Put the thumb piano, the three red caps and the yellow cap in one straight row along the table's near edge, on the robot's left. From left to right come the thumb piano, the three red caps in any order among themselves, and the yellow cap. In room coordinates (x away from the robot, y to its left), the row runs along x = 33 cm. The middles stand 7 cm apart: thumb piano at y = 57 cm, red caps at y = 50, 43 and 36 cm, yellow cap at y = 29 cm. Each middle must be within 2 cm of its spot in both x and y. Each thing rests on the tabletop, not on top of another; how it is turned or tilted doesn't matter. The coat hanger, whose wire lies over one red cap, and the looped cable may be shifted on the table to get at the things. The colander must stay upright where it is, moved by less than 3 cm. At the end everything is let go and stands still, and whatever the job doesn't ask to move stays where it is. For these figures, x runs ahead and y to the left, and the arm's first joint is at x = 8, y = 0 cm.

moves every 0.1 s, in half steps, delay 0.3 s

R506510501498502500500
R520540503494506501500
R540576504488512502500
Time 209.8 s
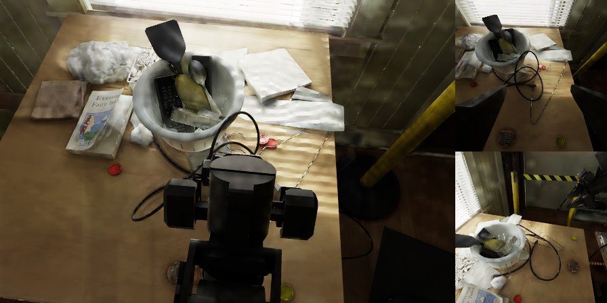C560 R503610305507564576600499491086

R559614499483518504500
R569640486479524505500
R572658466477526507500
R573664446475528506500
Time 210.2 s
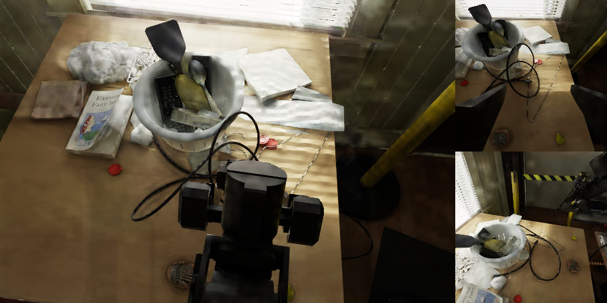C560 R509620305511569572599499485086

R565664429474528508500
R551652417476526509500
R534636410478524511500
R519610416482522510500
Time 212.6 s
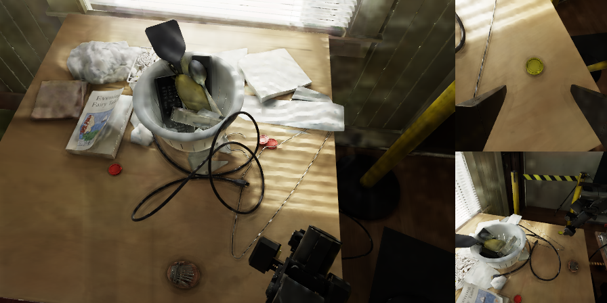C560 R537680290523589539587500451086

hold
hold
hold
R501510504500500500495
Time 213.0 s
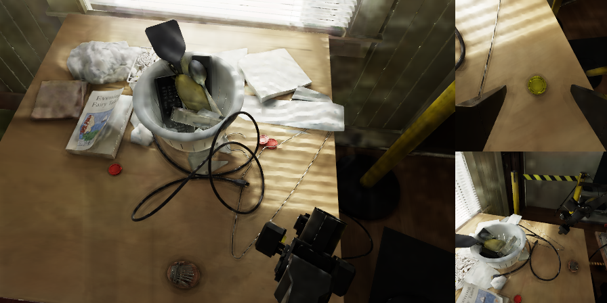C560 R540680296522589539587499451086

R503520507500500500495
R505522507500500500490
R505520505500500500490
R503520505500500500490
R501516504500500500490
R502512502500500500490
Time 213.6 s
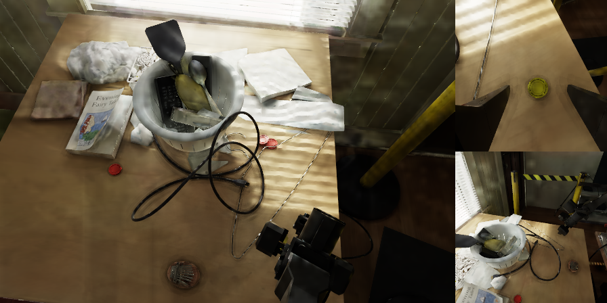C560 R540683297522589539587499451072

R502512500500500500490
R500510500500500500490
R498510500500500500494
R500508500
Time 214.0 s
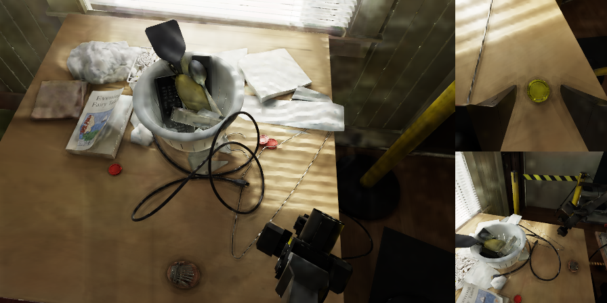C560 R541687298522589539587499451054

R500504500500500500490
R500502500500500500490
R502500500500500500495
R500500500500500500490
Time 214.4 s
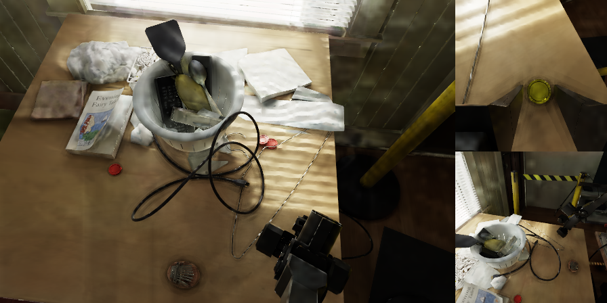C560 R541688298522589539587499451041

R500500500500498500490
R500502500498498500490
R500500500500500502490
R500500498500500500495
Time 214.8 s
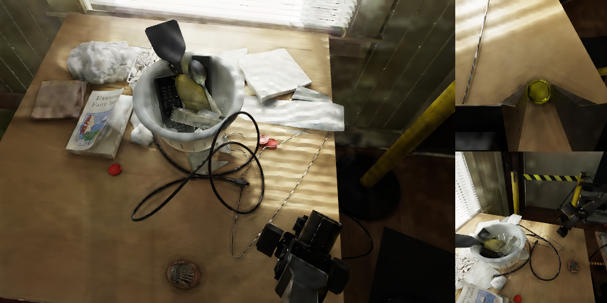C560 R541688298522589539587500451029

R500500500500500500495
R500488500500500500495
R498476500500500500505
R500468500
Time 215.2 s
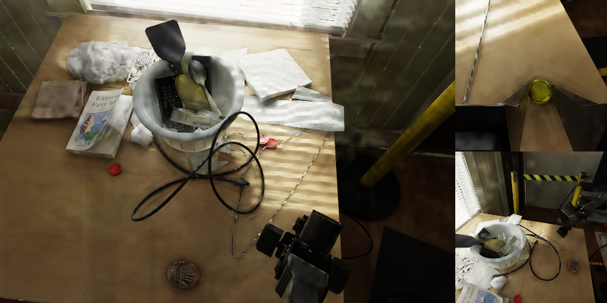C560 R540688298522589539587500452028

R502474502
R502486502
R502496502
R502498502
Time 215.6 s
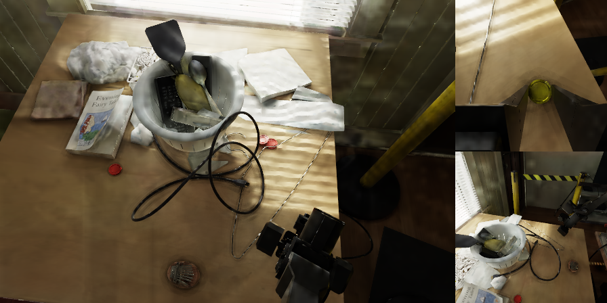C560 R540684297522589539587500451028

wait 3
R493496503500498500500
R474496510500492500500
R447492518500486498500
R420490520500478498500
R398486521500472498500
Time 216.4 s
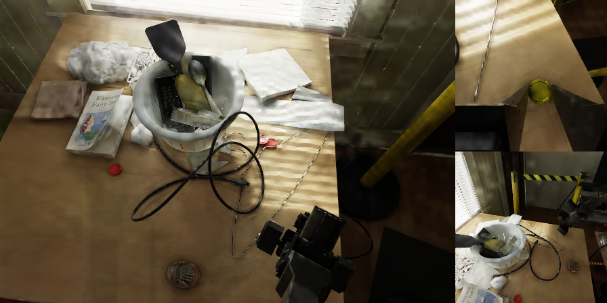C560 R539683298522589539588499453028

R380484516501466496500
R365484510501464496500
R357484499503462496500
R354484486503460496500
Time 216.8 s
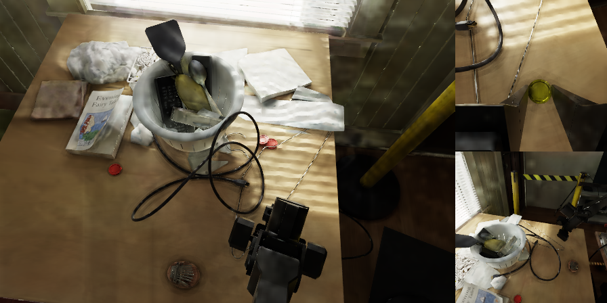C560 R523681302516589543595498468028

R356484472503456496500
R362486461505458497500
R372486452505460497500
R385490446504462499500
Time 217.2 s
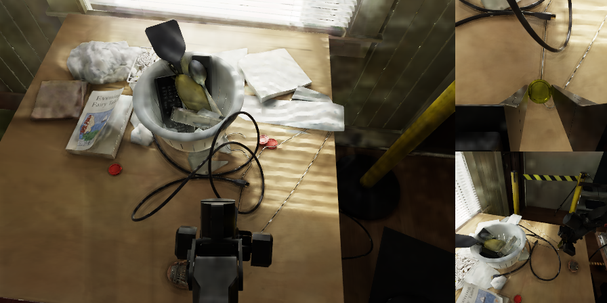C560 R494677301506588548600495495028

R403490445504466499500
R421494446502470498500
R438494454502474498500
R457496463502482498500
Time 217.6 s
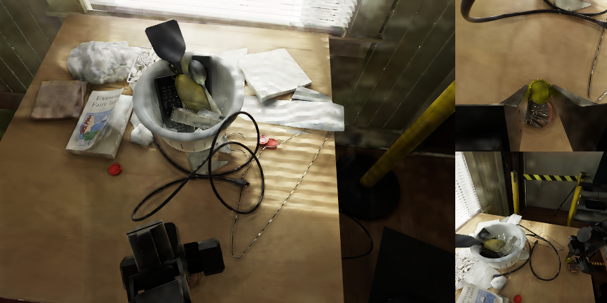C560 R470675292494586550597493523028

R475498476502490500500
R492502489
hold
hold
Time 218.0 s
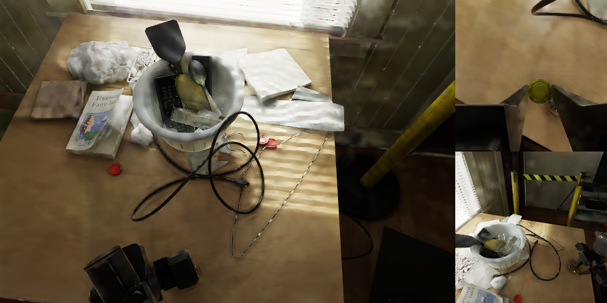C560 R458673284487585551592492538028

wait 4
R487500504498494500500
R454508511494482501500
R414518518490470500500
R388530520490460502500
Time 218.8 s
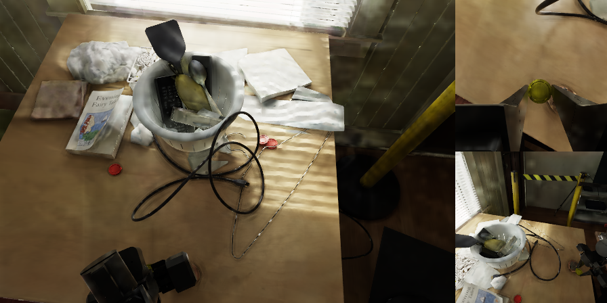C560 R458673283486585550592492539028

R381540514490458502500
R394542506490462502500
R429530502494476501500
R469514501498490500500
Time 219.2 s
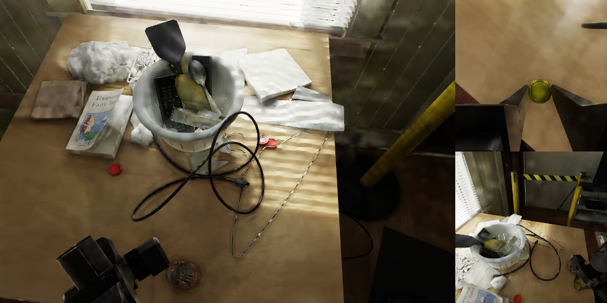C560 R440678286476588540581496558028

R494502501
hold
hold
hold
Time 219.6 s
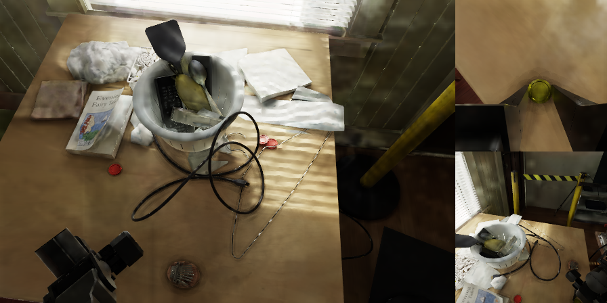C560 R429683286470589533572499569028

R498506500
R500514500
R502518500
R502518500
R500516500
R500514500
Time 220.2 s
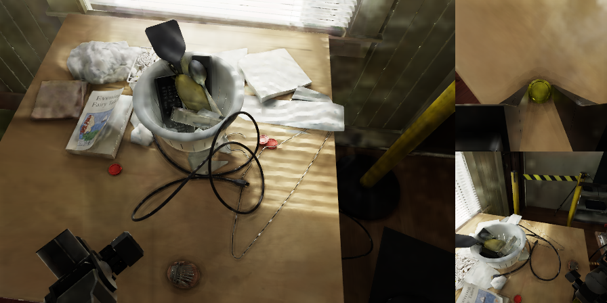C560 R429685286470589533572499569028

R502508498
R502504498500500500515
R500502500500500500515
R500502500500500500508
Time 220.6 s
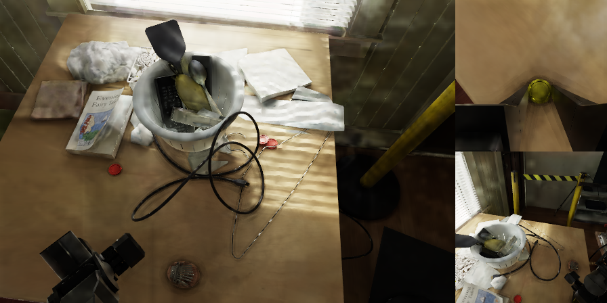C560 R428687286470589533572499569028

hold
hold
hold
hold
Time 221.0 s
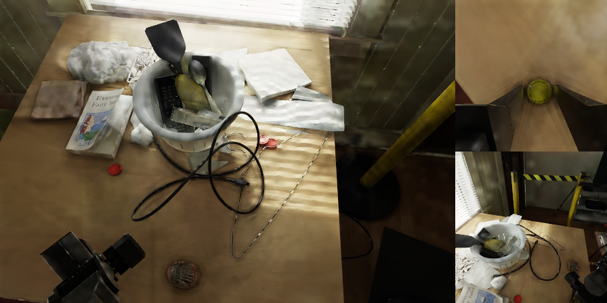C560 R429688286469589533572499569042

R500488498498500500540
R500476500498500500540
R498468502500500500528
R500476502502500500507
R500488502
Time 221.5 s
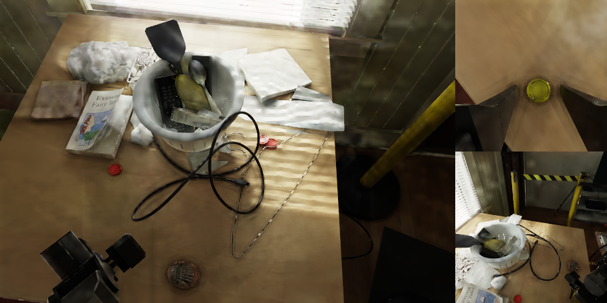C560 R429686286470590532572499569068

hold
hold
hold
R521494505500510502500
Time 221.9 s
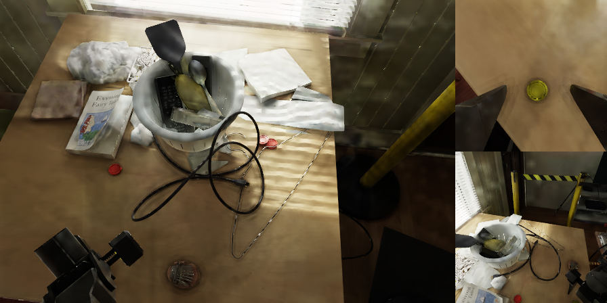C560 R429683286470590533572499569085

R575484513504536503500
R642480513506566501500
R684480503510586501500
R690488484512590504500
R662496472511578506500
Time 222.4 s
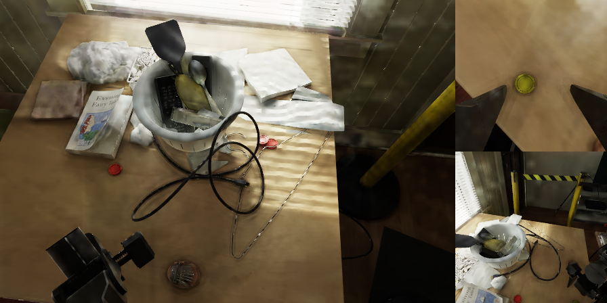C560 R438681288475589539582499557085

R603500475510550503500
R542500488504522501500
R509500497
hold
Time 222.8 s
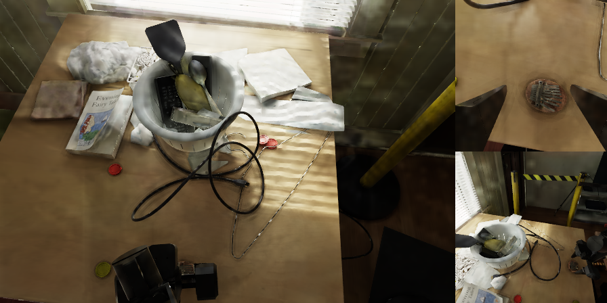C560 R472678285499585553600498504085

hold
hold
R498506502500512500500
R497512504498524500500
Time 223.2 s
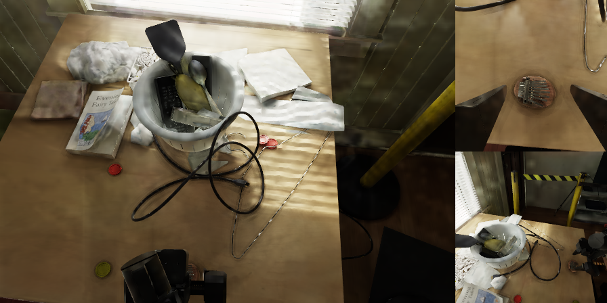C560 R475678284502584554600498498085

R495514505498532502500
R495516503498532502500
R498518502500518500500
R500520500
R500518502
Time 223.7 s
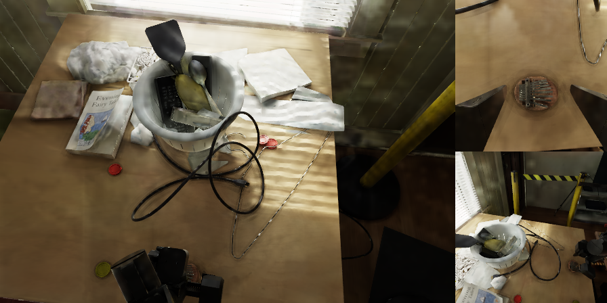C560 R474681285511585552598499482085

R500518500
R500516500
R500514500
R500512500
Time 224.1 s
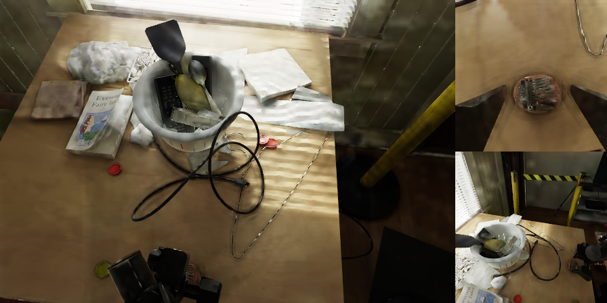C560 R474684285514585551597499477085

R500510498
R500504498500500500495
R500502500500500500495
R500502500500500500490
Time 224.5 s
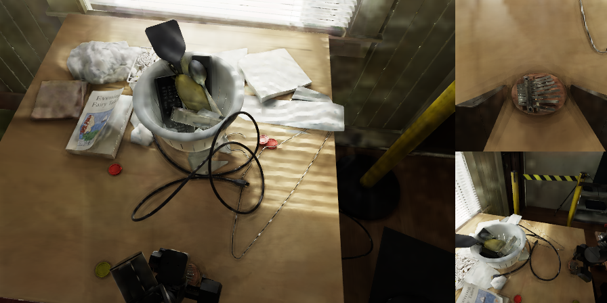C560 R474687285514585551597499477085

R498500500500500500490
R500500498500500500490
R500500500498500500490
R500500500500500500495
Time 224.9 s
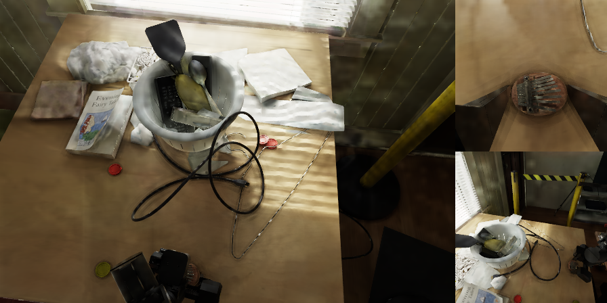C560 R474687285513585552597499477072

R500500502500500500492
R500500500500500500495
R500500500500500500495
R500488500500500500505
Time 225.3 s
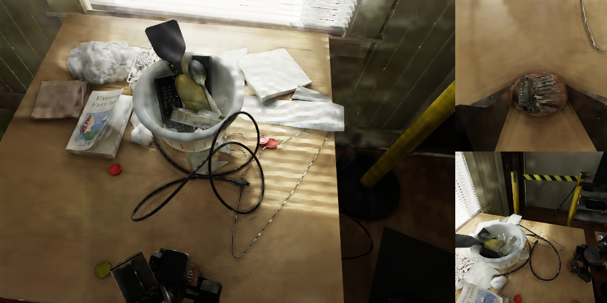C560 R474687285514585551597498477067

R500476500
R500470502
R500474500
R498486500
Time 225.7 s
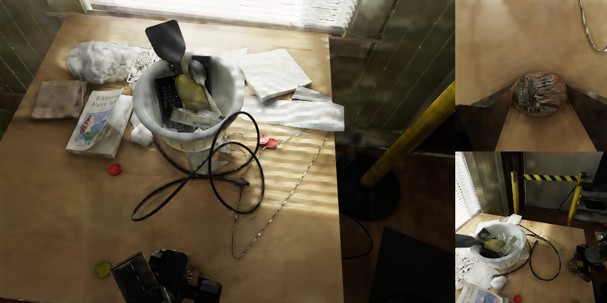C560 R474686284514585551597498477067

R500494502
R500498502
hold
hold
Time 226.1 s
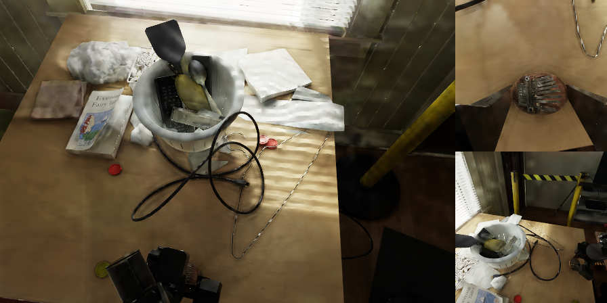C560 R474682284514585551597498477067

hold
R456492508495484505500
R364478514486446514500
R289458507482414524500
R317462491485424520500
R415482489493464509500
R484496498498494502500
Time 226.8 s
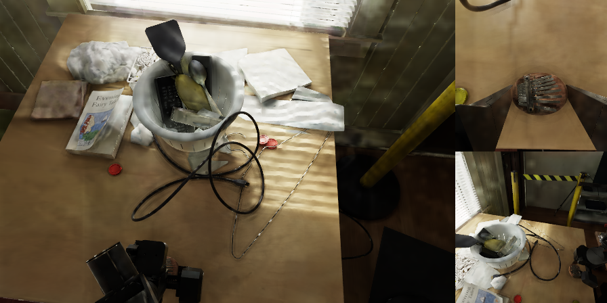C560 R458679286497588547600504500067

hold
hold
hold
hold
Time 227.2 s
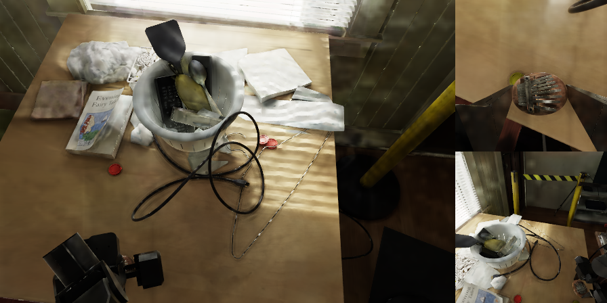C560 R441676285480590540596511524067

R495498503
R482496510502496500500
R465492517502490498500
R448488525502484498500
R430486532502480498500
R414486534504476499500
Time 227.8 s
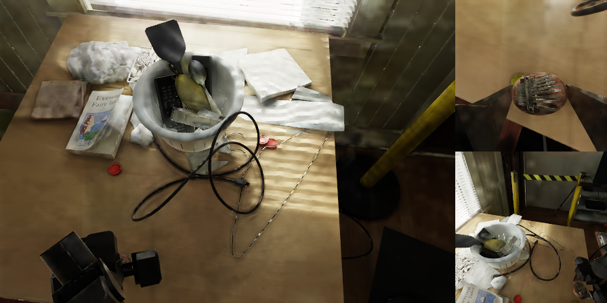C560 R438675286479589540596511525067

R402486536506474499500
R392490532504472499500
R388494530504470499500
R381498525506468499500
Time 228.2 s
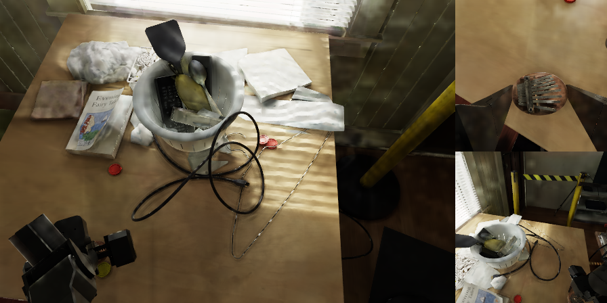C560 R424673293475589539592509539067

R378504518508466499500
R379510510508466499500
R382514503506468499500
R389516498506468499500
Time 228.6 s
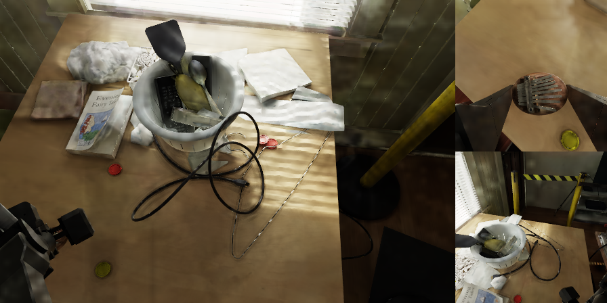C560 R400672298467587536581507558067

R398518491508470499500
R407522486508472499500
R419522484506476501500
R434522482504480501500
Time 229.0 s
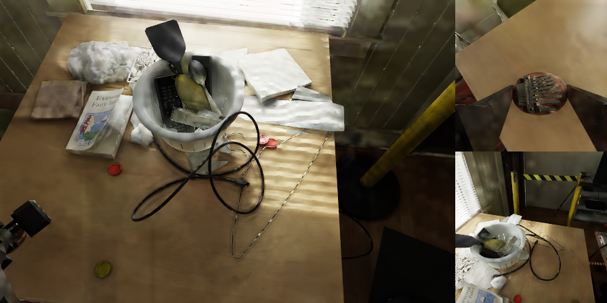C560 R377675299460586531566503575067

R448518484504482501500
R462514486504486501500
R479508493502492500500
R492506497
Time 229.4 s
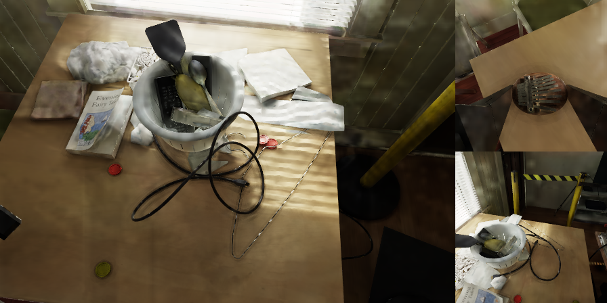C560 R362680295455585528553501585067

hold
hold
hold
hold
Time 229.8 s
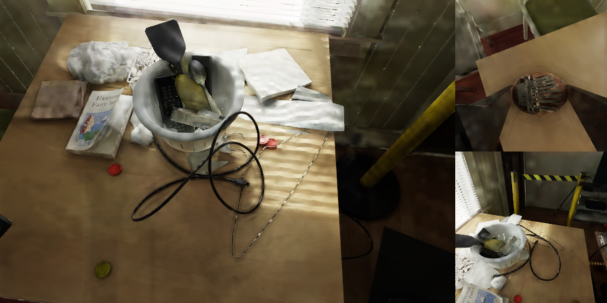C560 R358682294453584526549500587067

R500512500
R500524500
R500522498
R500516498
R500508500
R500508500
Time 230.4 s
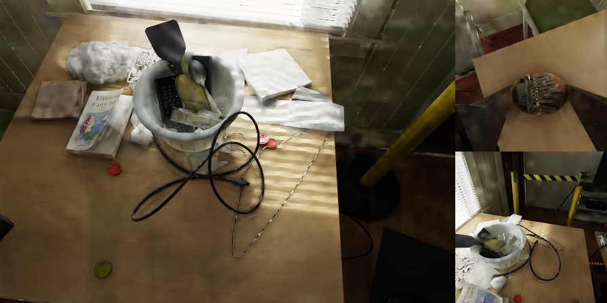C560 R358684294453584526549500587067

R500506498500500500515
R500502498500500500515
R502502500500500500509
hold
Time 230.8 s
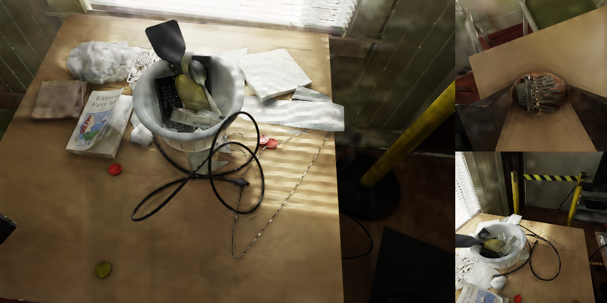C560 R358686294453584526549500587070

hold
hold
hold
R502488498
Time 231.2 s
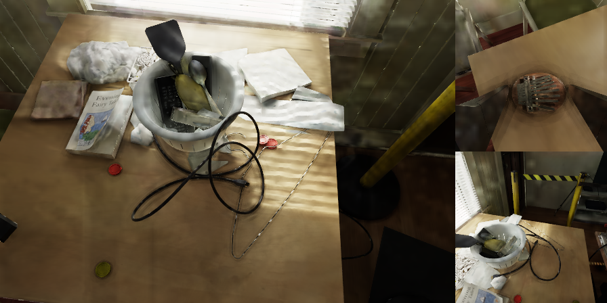C560 R358686294453584527549500587081

R505476497
R507468497
R507470495
R509476497
R509476495500500498495
R509476493500500498495
